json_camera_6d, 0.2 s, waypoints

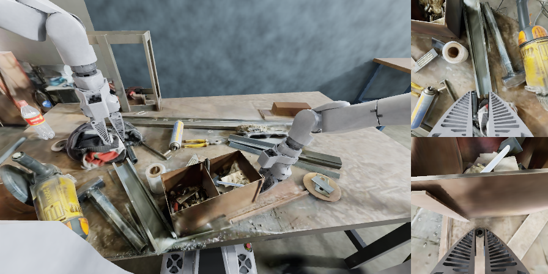R 217 218 687, -33 79 51, -33 -60 73, 17. L -327 7 602, -3 75 66, -87 30 -39, 34. Base. Camera 620, 1 -78 -63
{"right": {"position": [0.217, 0.218, 0.687], "rotation": [-0.885, -0.076, -0.459, -0.325, -0.604, 0.728], "gripper": 0.017}, "left": {"position": [-0.327, 0.007, 0.602], "rotation": [0.492, 0.590, -0.639, -0.870, 0.305, -0.388], "gripper": 0.034}, "base": [0.000, 0.000, 0.000]}

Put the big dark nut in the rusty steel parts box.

{"right": {"position": [0.222, 0.209, 0.678], "rotation": [-0.885, -0.077, -0.459, -0.327, -0.599, 0.731], "gripper": 0.005}, "left": {"position": [-0.327, 0.007, 0.602], "rotation": [0.492, 0.591, -0.638, -0.870, 0.304, -0.389], "gripper": 0.035}, "base": [0.000, 0.000, 0.000]}
